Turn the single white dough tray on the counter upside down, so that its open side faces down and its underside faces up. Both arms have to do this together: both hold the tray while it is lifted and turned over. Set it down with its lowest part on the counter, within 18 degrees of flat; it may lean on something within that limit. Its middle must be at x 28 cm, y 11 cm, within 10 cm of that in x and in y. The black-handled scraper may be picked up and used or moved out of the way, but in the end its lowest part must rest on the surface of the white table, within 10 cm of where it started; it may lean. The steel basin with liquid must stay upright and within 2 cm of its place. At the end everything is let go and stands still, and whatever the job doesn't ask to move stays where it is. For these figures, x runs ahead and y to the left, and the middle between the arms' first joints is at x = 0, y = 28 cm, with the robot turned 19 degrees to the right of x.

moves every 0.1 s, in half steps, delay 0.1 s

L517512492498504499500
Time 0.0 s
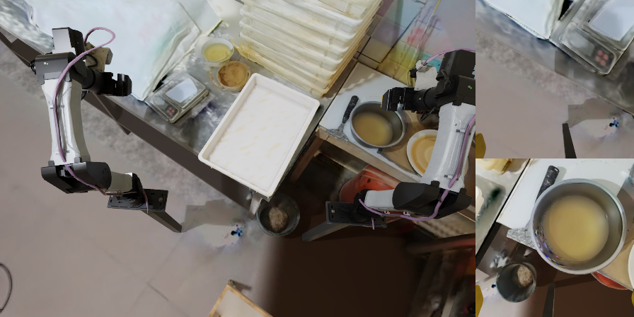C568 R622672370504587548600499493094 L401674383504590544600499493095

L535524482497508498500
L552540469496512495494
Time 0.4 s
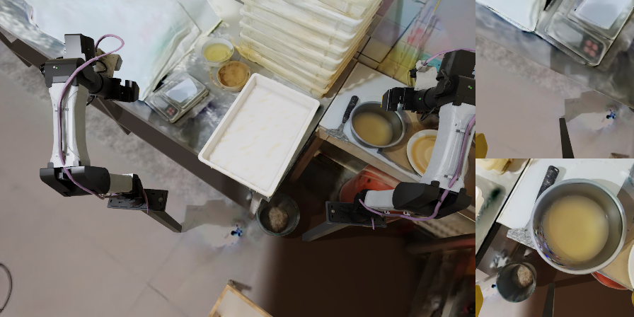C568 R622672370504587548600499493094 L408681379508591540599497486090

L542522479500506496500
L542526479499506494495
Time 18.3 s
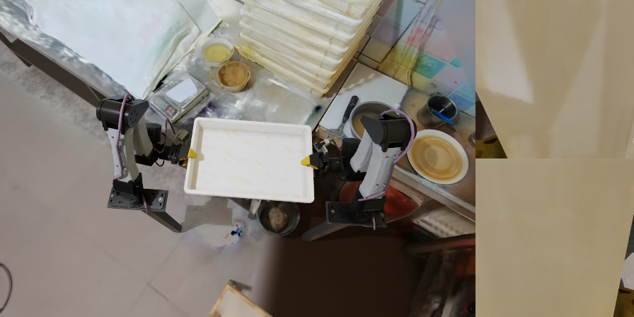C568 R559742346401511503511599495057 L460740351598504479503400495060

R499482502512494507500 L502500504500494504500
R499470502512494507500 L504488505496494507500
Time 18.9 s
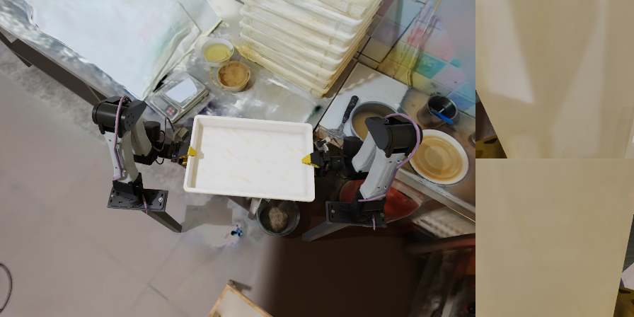C568 R559736347401511504511599499057 L460734352598504480502401490060

R502406504562492503500 L506432506539496501500
R502414504563492502500 L507442504542496500500
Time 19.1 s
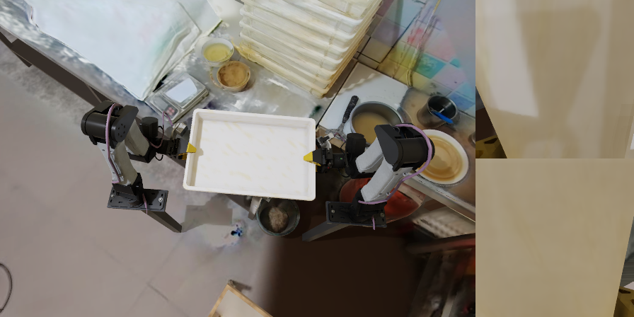C568 R559729348401511506512598513057 L461727353598505481500403477060

R503426507563492502500 L507452507542496500500
R505434510561494500500 L508460510542496500500
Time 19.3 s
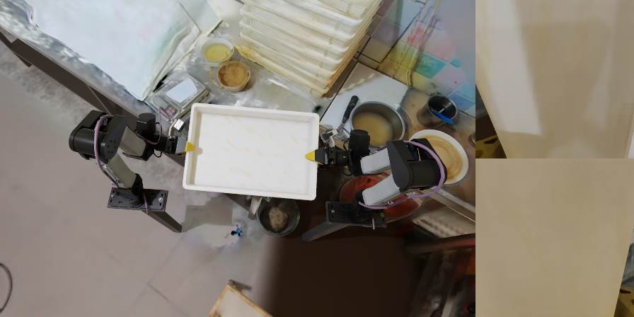C568 R559724348401511506512596526057 L461723353598506482499406465060

R504434512566494501500 L510458514545498500500
R505430515568492500500 L510456518549498500500
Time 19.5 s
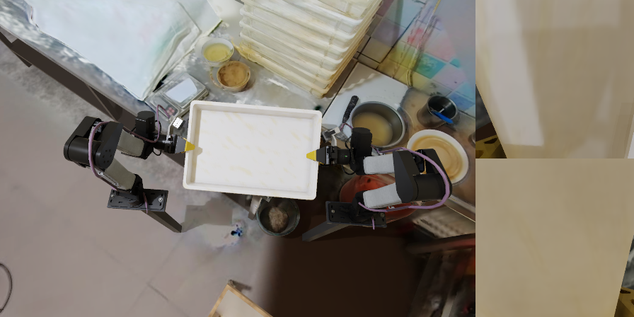C568 R560721348401511507513592537057 L461720354598507482498411455059

R505428518573492501500 L511454521553498498500
R505428518574492499500 L511456521553498498500
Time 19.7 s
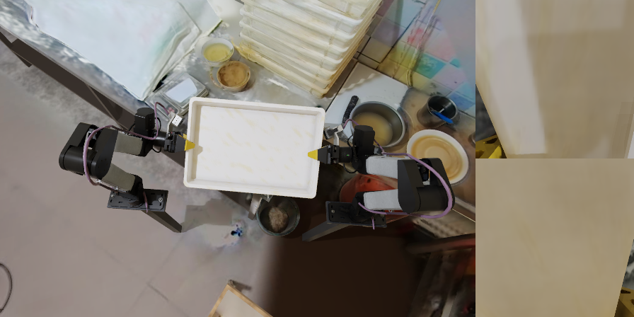C568 R560717349401512508514586549057 L462716356598508483496418443059

R503432514574492499500 L510458518554498496500
R504434512574492499500 L511458521554498496500
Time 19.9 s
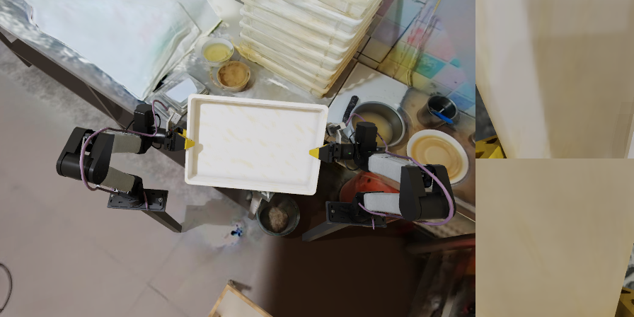C568 R560714350401512509515579560057 L462714357598508483495426433059

R505432515575492500500 L511456521557498496500
R505432518578492499500 L511456524558498494500
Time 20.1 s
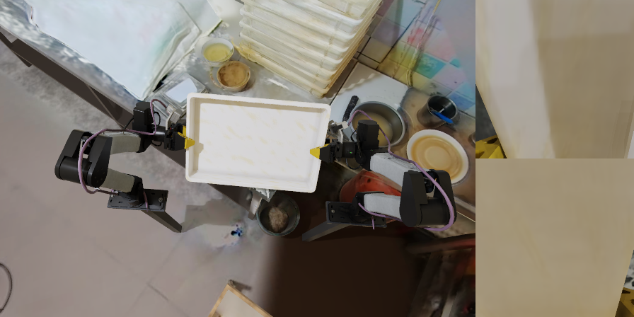C568 R561711350401513510516570569057 L462712358598509484494435425059

R505432518580492500500 L511456524561498493500
R505436515581492499500 L511460524561500493500
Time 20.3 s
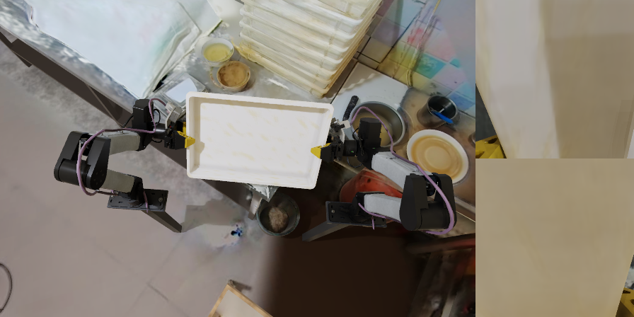C568 R561709351402513511517561578057 L463710359598509485492445417059

R505436515583490500500 L513460525564500493500
R504436517584490498500 L510462525565500494500
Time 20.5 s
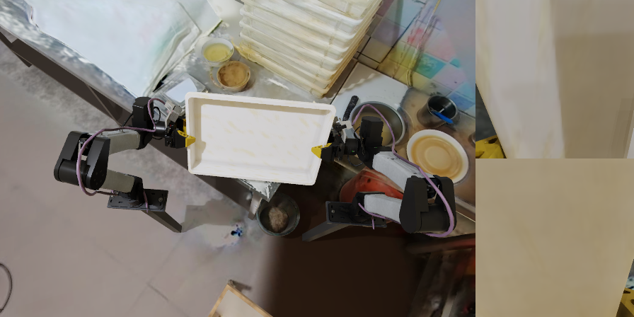C568 R562707352402514513518549586057 L463708361598509485491457410059

R504440517583490500500 L511466524565500494500
R503444514581488499500 L511472524564500493500
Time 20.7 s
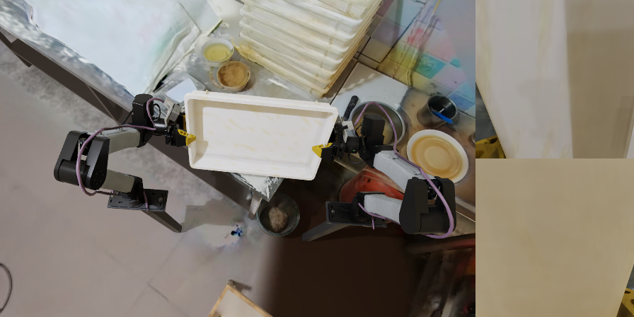C568 R562706353402514514518535592057 L464707363599510486490470405059

R504448512581488499500 L512476522564500493500
R504450512584488498500 L511482524566500492500
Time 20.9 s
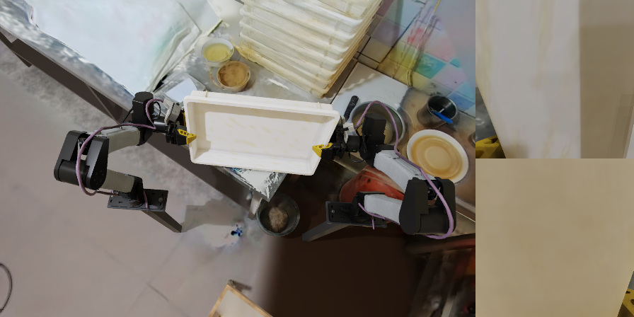C568 R562706354402514515518522596057 L464706364599510487489484402059

R504454512584488498500 L511484524566500492500
R503458511584486498500 L511488524566500492500
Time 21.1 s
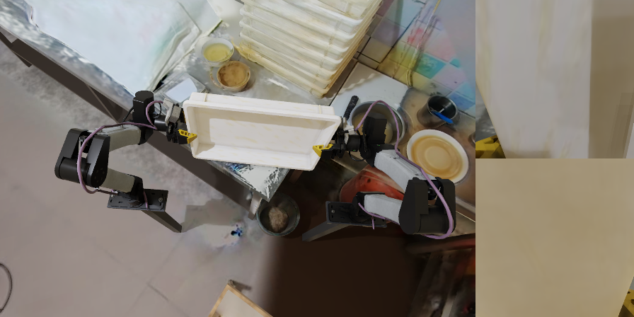C568 R563706355403515517518508598057 L465706365599510488488497401059

R504462509583486500500 L511490524568502493500
R502468508583484500500 L510496522568500493500
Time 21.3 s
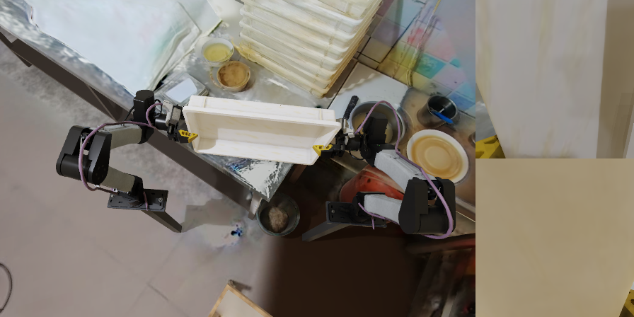C568 R563706356403515519518494598057 L465707367599510489487511401059

R501474506583484500500 L511500521568500493500
R500484500581484499500 L508510517566500492500
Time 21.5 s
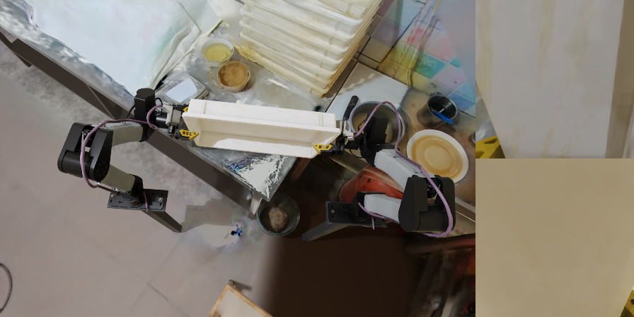C568 R564706358403515520517478596057 L466707369599510489487526404059

R500490496578484499500 L509514515566500492500
R500494496578482499500 L508518514566498492500
